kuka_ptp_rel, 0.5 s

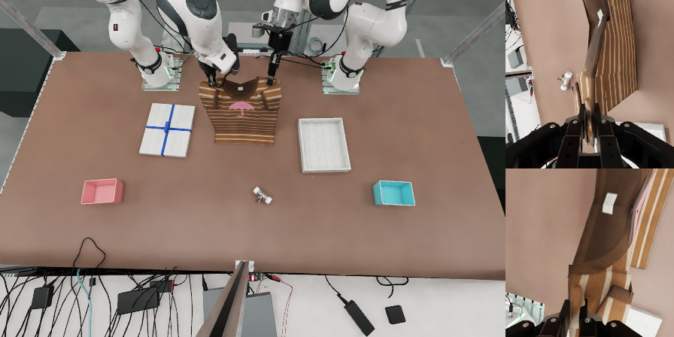R joints 95 -3 -43 -109 3 93 -49, 286 -138 350, -23 -12 -97, 96 16 -25, 14. L joints -33 -25 -28 -142 18 144 28, 296 87 357, 53 -18 -83, -81 16 -56, 13. Camera 872 33 1034, -31 -1 -95, -2 100 0

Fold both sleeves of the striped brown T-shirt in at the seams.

R: PTP_REL {A1 0.74, A2 -3.07, A3 2.30, A4 -8.74, A5 -0.09, A6 6.51, A7 3.43}
R: GRIP(0.4)
L: PTP_REL {A1 0.06, A2 -1.50, A3 -5.46, A4 -5.53, A5 1.64, A6 3.84, A7 -7.17}
L: GRIP(0.0)
